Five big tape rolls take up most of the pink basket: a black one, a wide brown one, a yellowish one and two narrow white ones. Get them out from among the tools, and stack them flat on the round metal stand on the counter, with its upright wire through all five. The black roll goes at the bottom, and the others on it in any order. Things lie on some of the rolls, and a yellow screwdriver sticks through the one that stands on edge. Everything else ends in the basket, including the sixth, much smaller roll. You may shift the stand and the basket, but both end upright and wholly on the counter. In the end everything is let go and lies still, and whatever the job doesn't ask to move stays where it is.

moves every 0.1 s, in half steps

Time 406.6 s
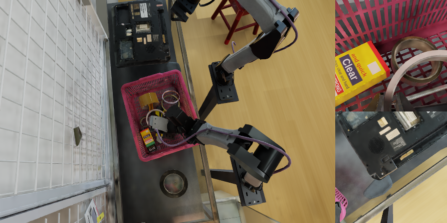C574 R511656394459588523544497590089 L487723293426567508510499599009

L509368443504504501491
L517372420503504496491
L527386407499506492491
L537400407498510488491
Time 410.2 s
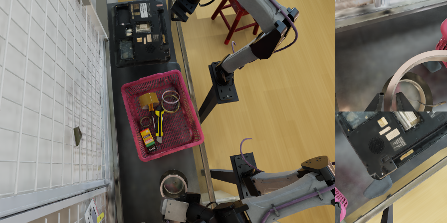C574 R511656394459588523544497590089 L505687224436575516520495598009

L490576502496500514491
L486606500498500512491
L482622497498500510491
L481628495499498508491
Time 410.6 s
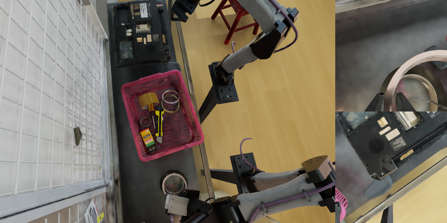C574 R511656394459588523544497590089 L506704224435575516520496598009

L482612497499500506491
L486596498499498506491
L488566498499498508491
L494554501499498506491
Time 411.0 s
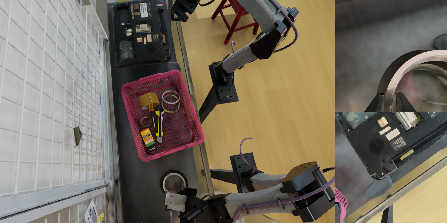C574 R511656394459588523544497590089 L506719224436575516520496598009

L498540502502498502491
L501536504
L505530505
L507526507
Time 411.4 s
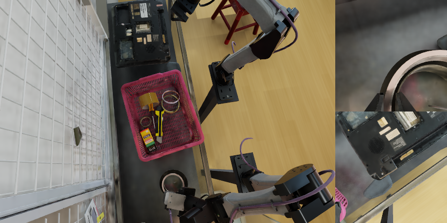C574 R511656394459588523544497590089 L505722224434574516520497598009

L507522507
L509522507505498495491
L511524508505498495491
L511524508505498495491
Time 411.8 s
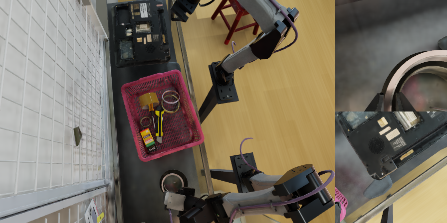C574 R511656394459588523544497590089 L505722224434574516519496598009

L511520508505500495517
L505510505503500496517
L501502504500500500514
hold
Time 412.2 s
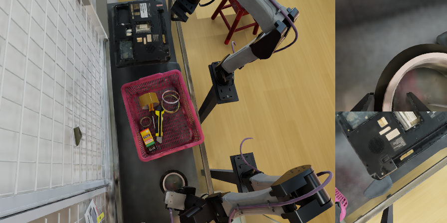C574 R511656394459588523544497590089 L506724225435574516519495598024

hold
hold
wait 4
L500472498
L500442498
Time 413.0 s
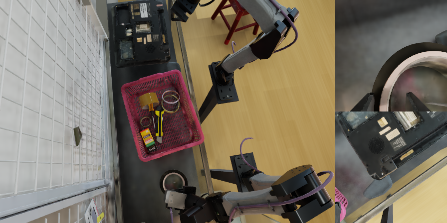C574 R511656394459588523544497590089 L506723225436575517519494598024

L500406498
L496382497
L504372501
L515374504504500490500
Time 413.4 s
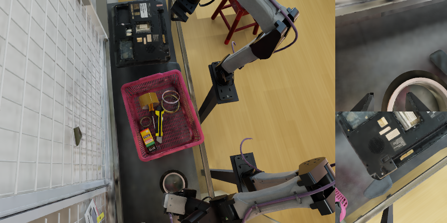C574 R511656394459588523544497590089 L503703224431571515519498598024

L521376507506500487500
L525374510506500485500
L525382532503504482500
L526390555501508482500
